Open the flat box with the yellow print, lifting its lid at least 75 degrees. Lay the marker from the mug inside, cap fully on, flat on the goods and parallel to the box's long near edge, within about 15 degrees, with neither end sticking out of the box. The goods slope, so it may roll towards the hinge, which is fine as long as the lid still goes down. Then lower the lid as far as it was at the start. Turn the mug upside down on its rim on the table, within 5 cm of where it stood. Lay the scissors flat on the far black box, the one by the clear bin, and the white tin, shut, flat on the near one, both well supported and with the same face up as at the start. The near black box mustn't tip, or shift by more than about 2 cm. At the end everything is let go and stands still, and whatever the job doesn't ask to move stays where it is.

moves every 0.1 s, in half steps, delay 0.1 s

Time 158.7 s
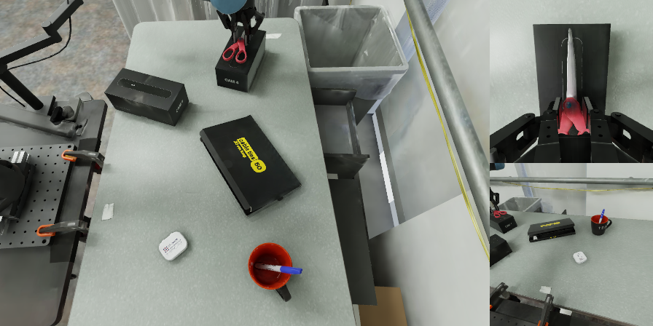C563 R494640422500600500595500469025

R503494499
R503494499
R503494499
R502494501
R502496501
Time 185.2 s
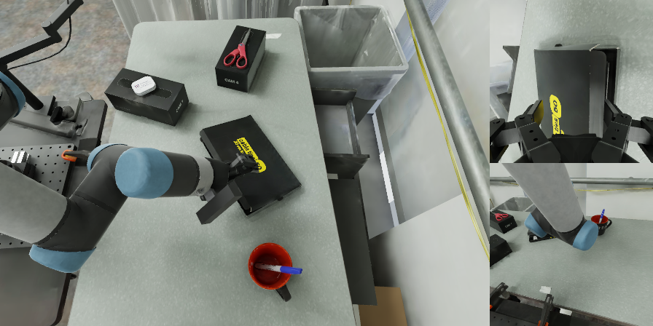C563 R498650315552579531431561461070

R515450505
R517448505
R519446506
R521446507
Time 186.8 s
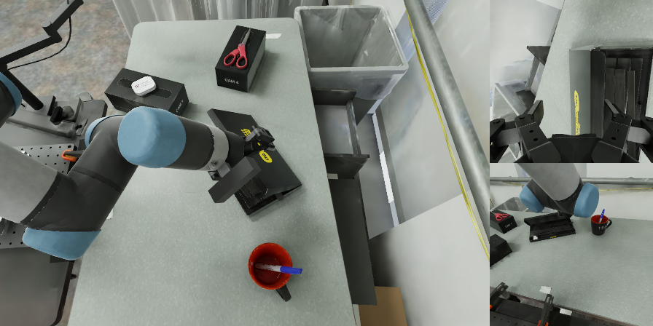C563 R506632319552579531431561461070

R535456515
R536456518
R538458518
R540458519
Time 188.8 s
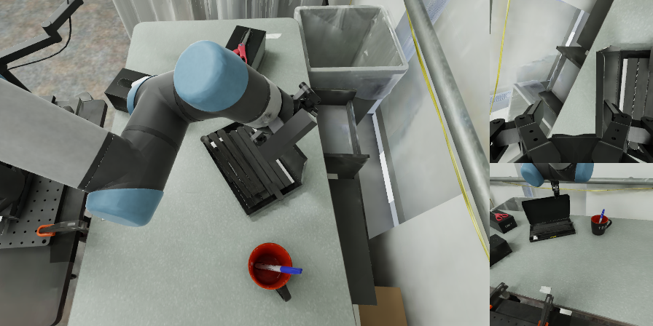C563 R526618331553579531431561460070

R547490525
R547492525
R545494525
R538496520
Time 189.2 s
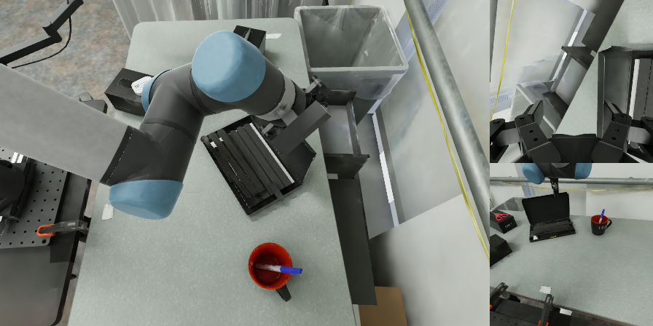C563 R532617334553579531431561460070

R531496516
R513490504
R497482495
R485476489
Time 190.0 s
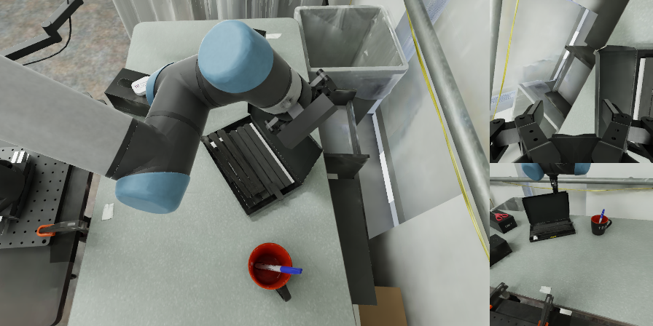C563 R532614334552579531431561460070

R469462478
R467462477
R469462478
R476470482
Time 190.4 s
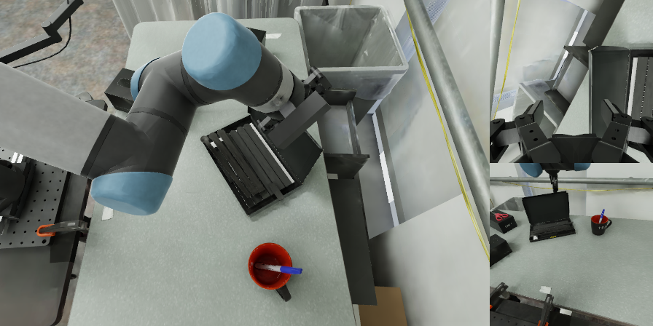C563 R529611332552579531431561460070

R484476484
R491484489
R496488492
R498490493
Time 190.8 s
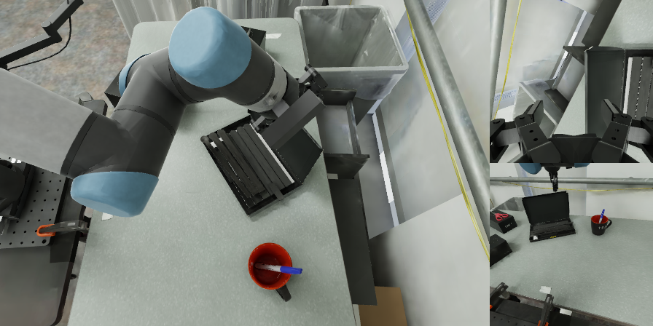C563 R526609331552579531431561460070

R499490496
R499492496
R501494496
hold
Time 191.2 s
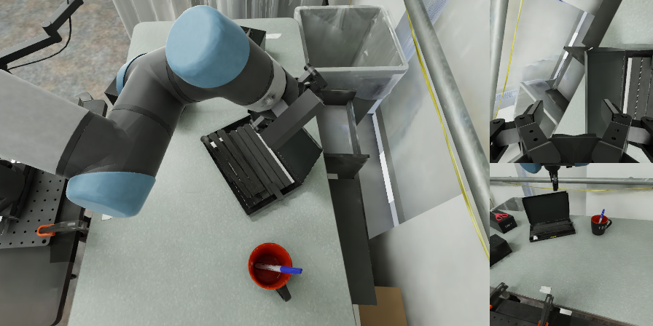C563 R526608330553579531431561460070

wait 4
R501502496498500499500
R504510482493498496500
R504518461485492493500
R506532435476488490500
R507546406466482489500
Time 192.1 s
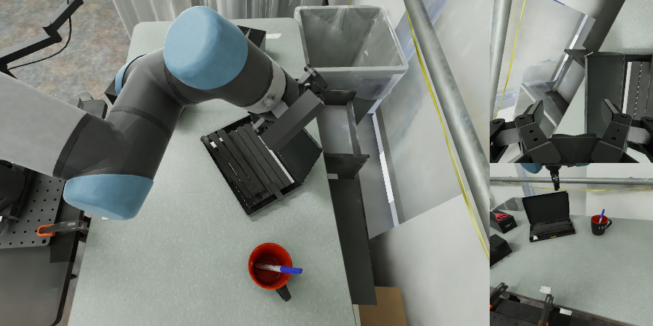C563 R526608328554579530433561458070

R504558380456476488500
R503568358447472488500
R497576342439468487500
R491580329435464488500
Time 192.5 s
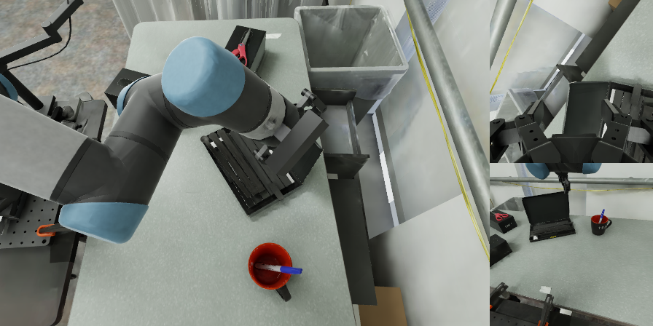C563 R527613315556580521441557442070

R483582321432462491500
R476582318430462495500
R469580320431462499500
R464576327432464502500
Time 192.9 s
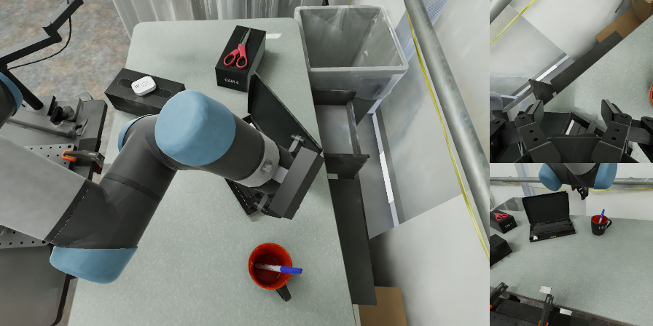C563 R526621294558581507454540420070

R461572339437466505500
R460564353443468507500
R460558374449472509500
R465548397460478508500
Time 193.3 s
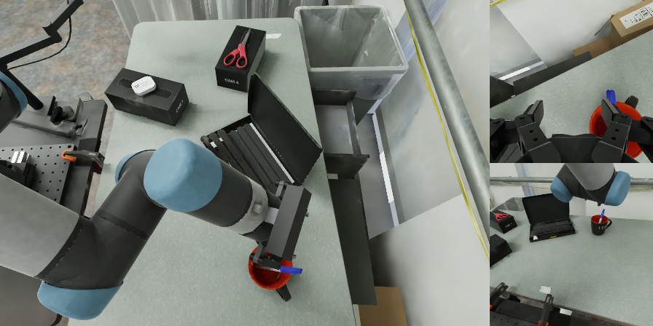C563 R522629274557582494467516407070

R473538426470484507500
R482528452482490505500
R488520473491494503500
R492516487495498503500
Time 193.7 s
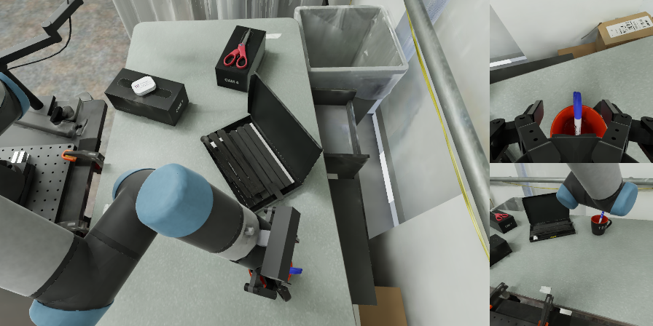C563 R519632264556582487474502403070

R494512494
R497512497
R496510499
R498510499
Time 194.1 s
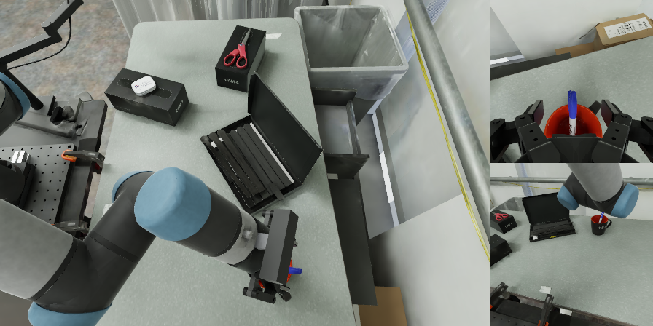C563 R518633263556582486475500403070

R498508499
R500504500
hold
hold
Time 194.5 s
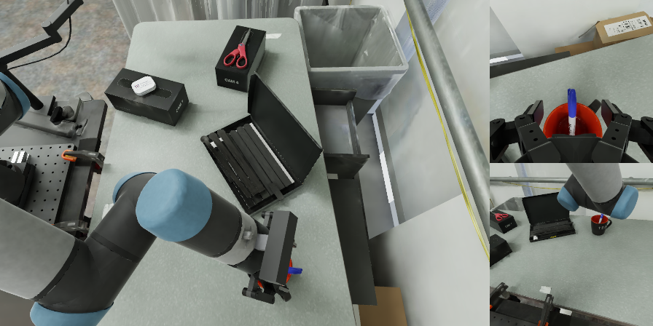C563 R518634263555582485474500403070

hold
hold
R507508498500498500464
R514518496500498500464
R520526496500498500464
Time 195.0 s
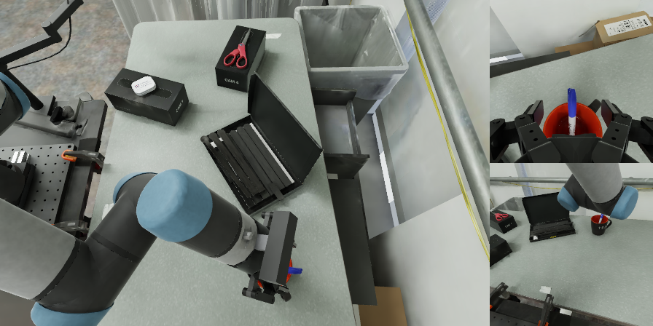C563 R518635263555582486474500403070

R523530493
R523528495500498500472
R522524496500500500486
R518518497501500498492
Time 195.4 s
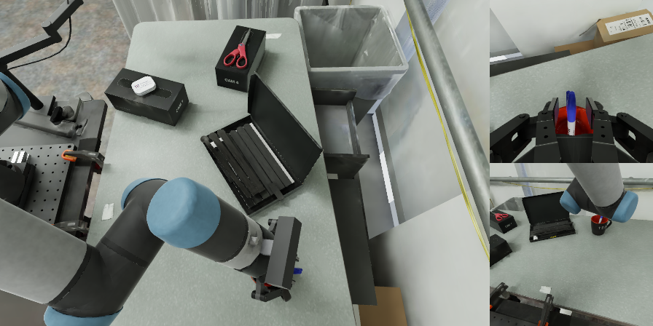C563 R520638262555582486475500403034

R515512500499500497492
R510506501499500497472
R508502502498498499472
R505500504500498500473
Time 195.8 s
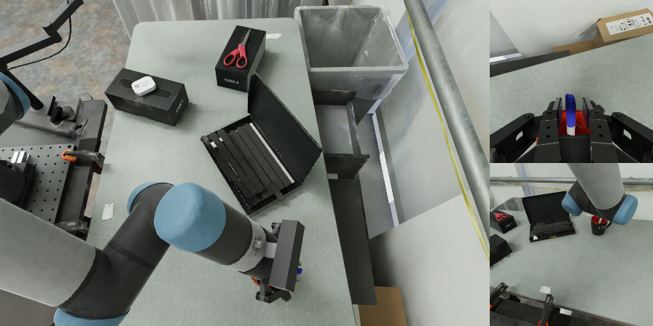C563 R521641262555582486475500403026

R505498504500498500475
R505498504500498500487
R503498503500500500487
R503498503500500500487
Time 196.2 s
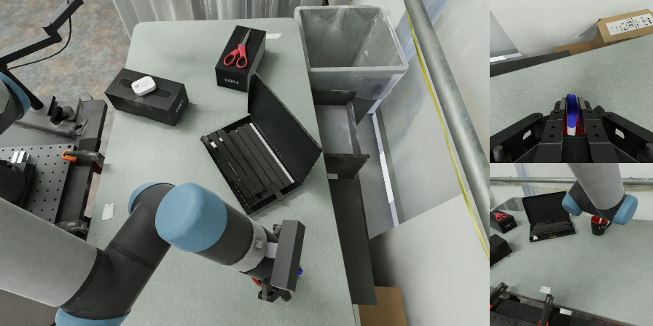C563 R522641262555582486475500403013

hold
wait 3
R503490497
R509478497
R514468496
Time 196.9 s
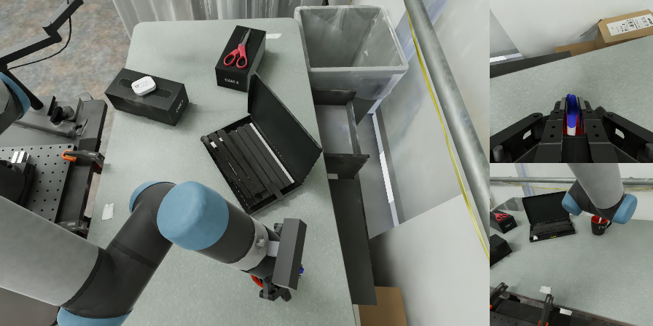C563 R522640262555582486475500403013

R518458495
R519450493
R521448494
R517454493
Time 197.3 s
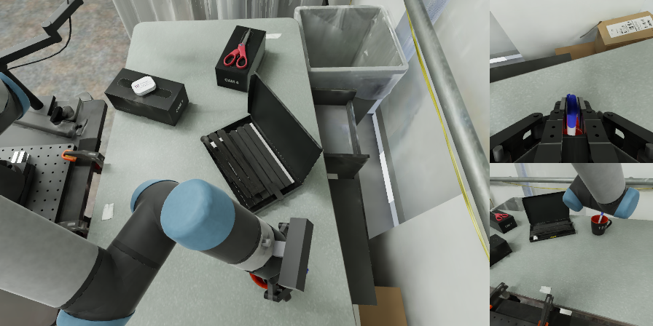C563 R524637262554583486475500403013

R514452496
R509448497
R505444497
R505442497
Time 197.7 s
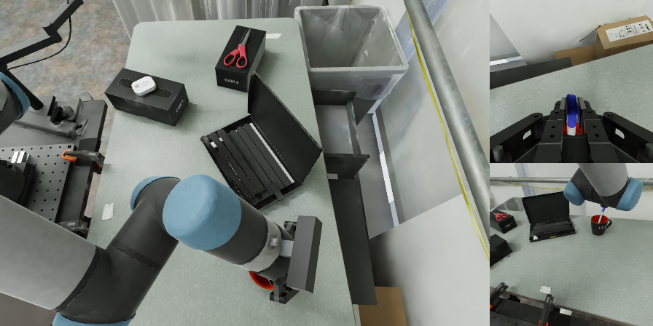C563 R526633261554583486475500403013

R503440499
R503440499
R503438499
R503440499
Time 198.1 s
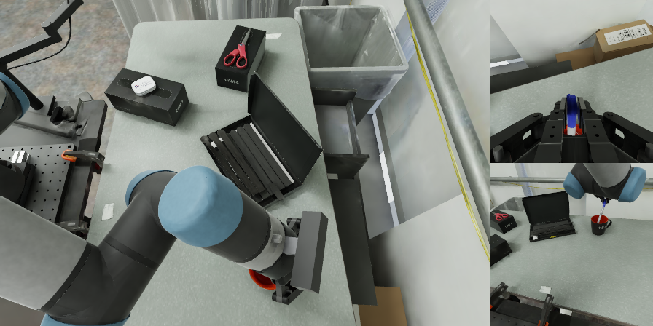C563 R526627261554583486475500403013

R503440499
R503440499
R503440499
R503440499
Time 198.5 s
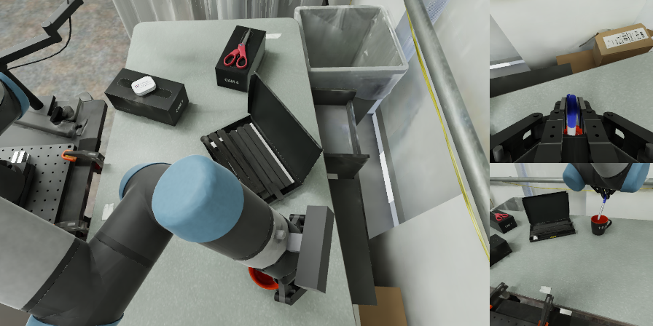C563 R526621261554583486475500403013

R501438498
R501438498
R501438498
R501440498
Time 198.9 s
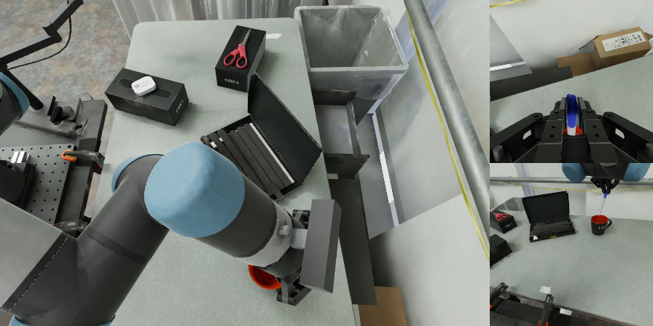C563 R527615261554583486475500403013

R501452498
R501464498
R500476500
R500482500
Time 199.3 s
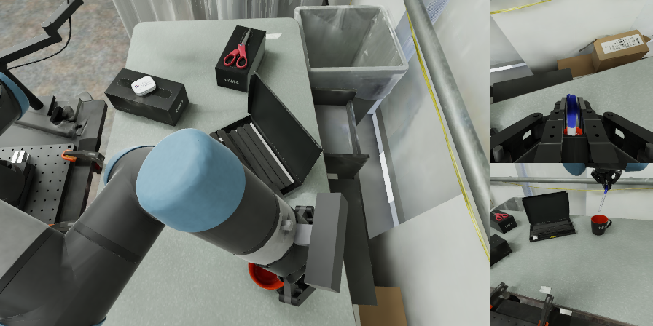C563 R527610261554583486475500403013

R500488500
R500492500
hold
hold
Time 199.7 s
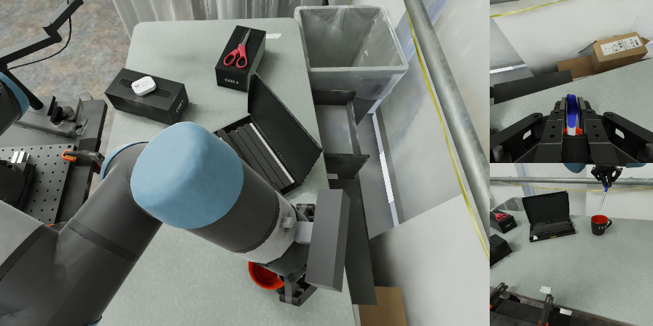C563 R527608261555582486475500403013

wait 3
R500504500
R500504500
R500504500
R500504500
R500504500
R500510506504500501490
R500526525511504504490
R502550553522510509490
R502578587537518516490
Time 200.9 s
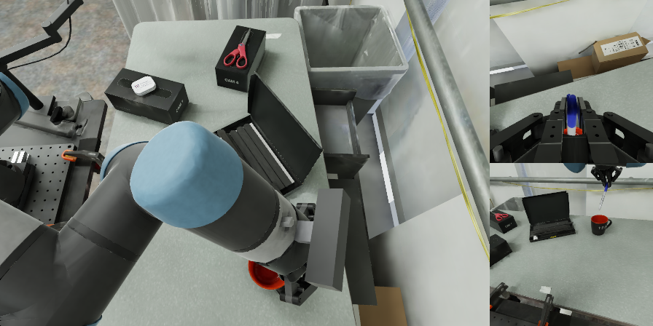C563 R527609262555582487475501403013

R498604621549526524490
R492624653559534531490
R482638677567542540490
R472644695569548547490
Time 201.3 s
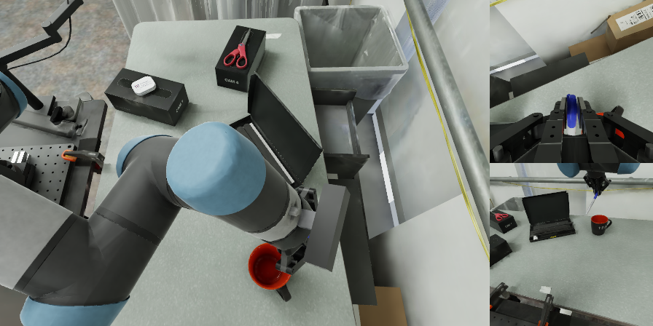C563 R527620274547588497465516408013

R459646703569554555490
R448640706563556560490
R439632699558556562490
R435616685550554562490
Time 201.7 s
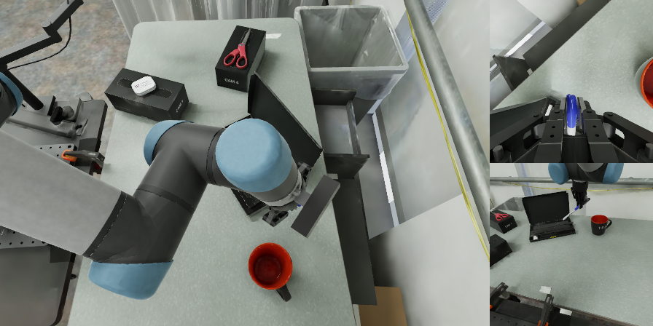C563 R522637298529594516442530425013

R436600662540548559490
R443580635531542549490
R456558599521530538490
R471536564513520525490
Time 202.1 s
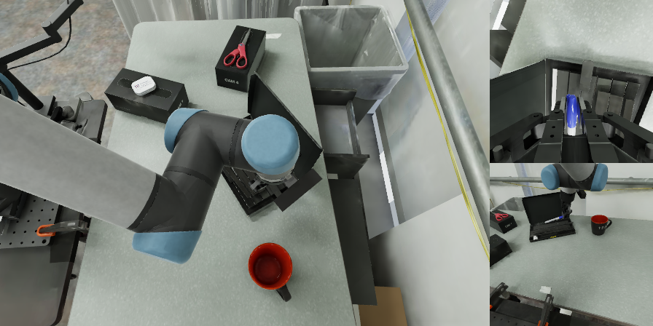C563 R515650318510595529421526444013

R484520537508512515490
R492510518504506508490
R497504510
R498502506
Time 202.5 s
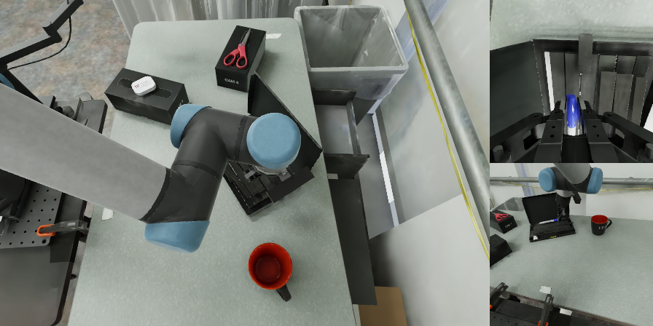C563 R512653324505595532416521450013

hold
hold
hold
hold
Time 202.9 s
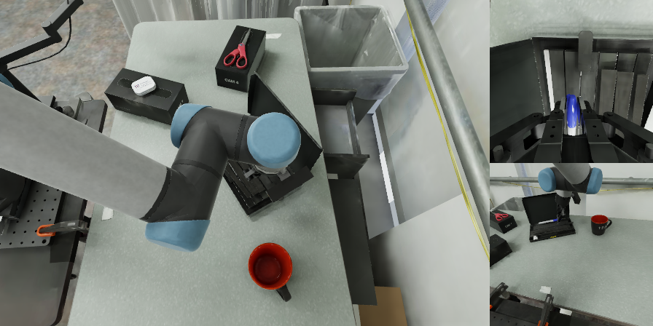C563 R512653325504594533415521451013

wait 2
R500510500
R500520500500498500490
R500526500
R498524499
R497522501
R497520501
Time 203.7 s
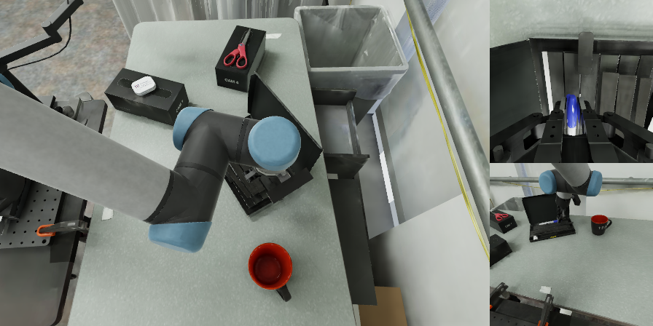C563 R512656325504594533416521451013

R497518501
R497516501
R497512501500498500514
R496508501500498500509
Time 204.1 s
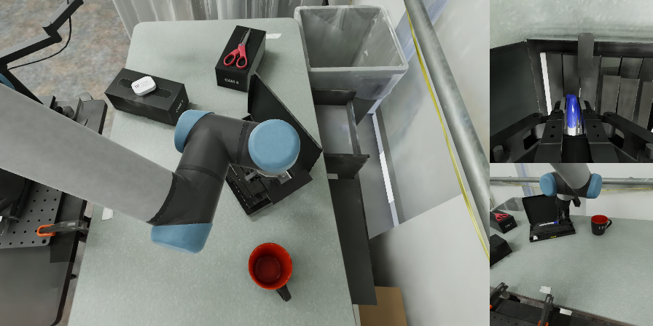C563 R512657325504594533416521450013

R496504501500498500512
R496502501500498500512
R496490501500498500506
R498478499500500500505
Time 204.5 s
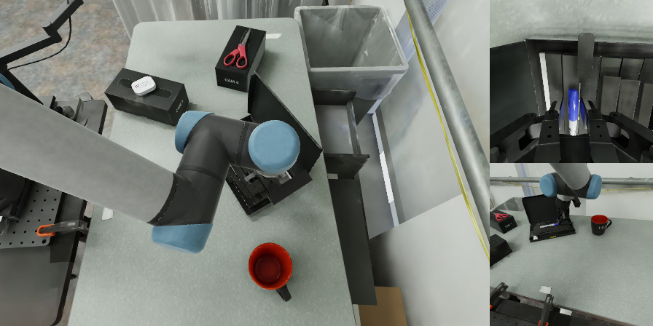C563 R512658325504594533416521450023

R498470499
R497460497500500500515
R494454494500500500513
R494454494500500500513
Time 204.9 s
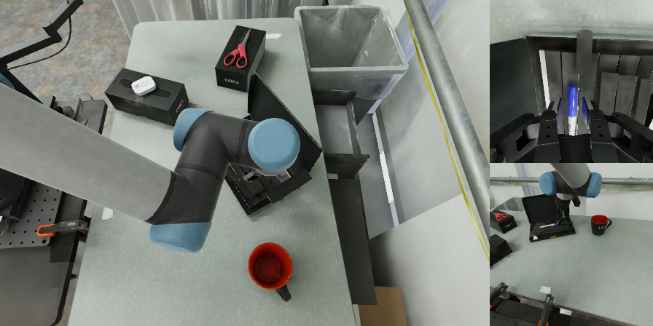C563 R511656325503594533416521450027

R496462492498500499513
R498470493
R502478494
R502484494
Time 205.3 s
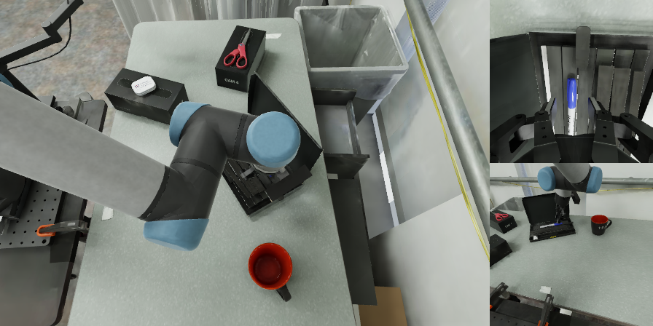C563 R510653325503594533416520449040

R504486495
R504488495
R504488495
R504492495
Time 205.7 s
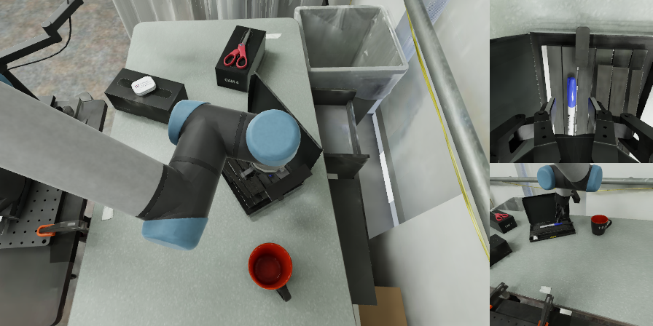C563 R510652325503595533416520449040

R503494497
R501498496
hold
hold
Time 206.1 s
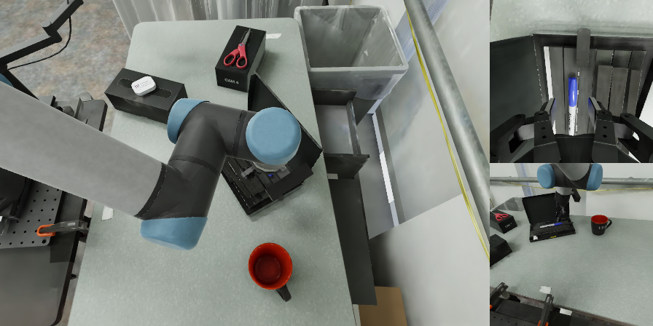C563 R511651324503595532416520449040

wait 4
R506488502502502494500
R519446500501506477500
R534390500502512454500
R540328500505516432500
R535284503505518418500
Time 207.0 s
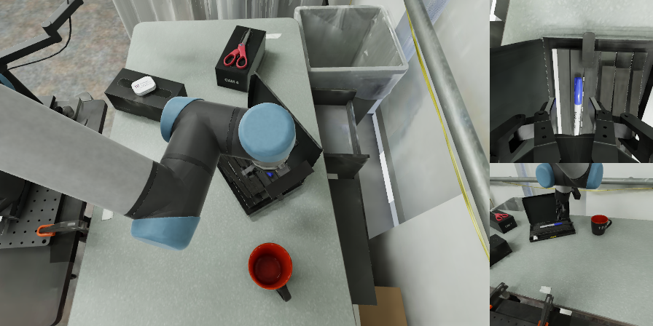C563 R513645324512594532417528451040

R522274505506518416500
R508304507504514428500
R500362506503508451500
R496416507501504469500
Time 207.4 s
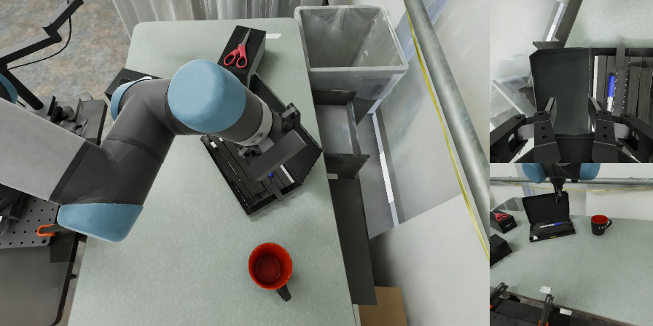C563 R517620324544584532427554458040

R496456505500502485500
R497480503500500494500
R497492501
R497496501
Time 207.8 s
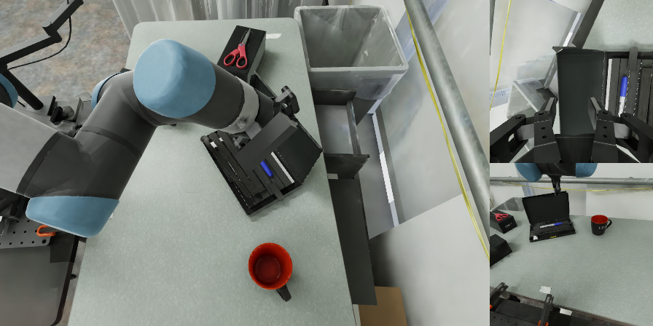C563 R517612324552579532432561459040

hold
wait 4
R507510504
R516516509
R525524514
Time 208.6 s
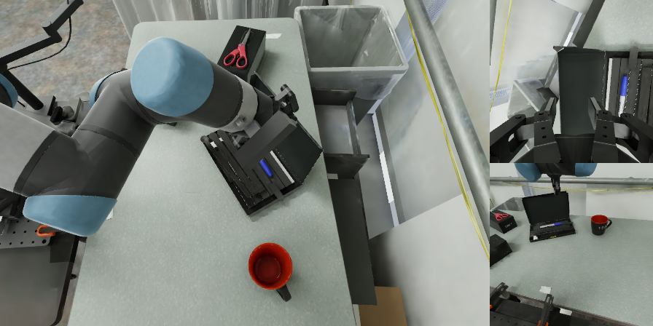C563 R517612325552579532432561459040

R532530518
R536532520
R532528518
R532528518500502500500
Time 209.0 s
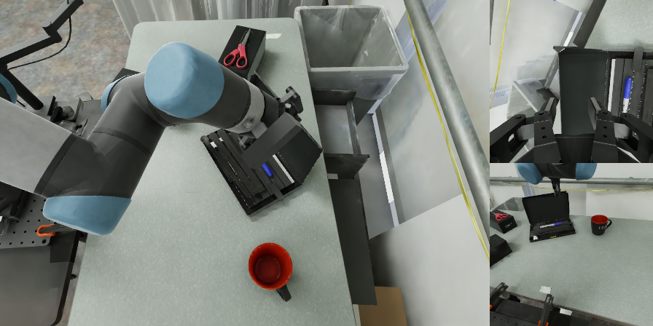C563 R519615326552579532432561459040

R534530519
R536532520
R537532522
R537534522
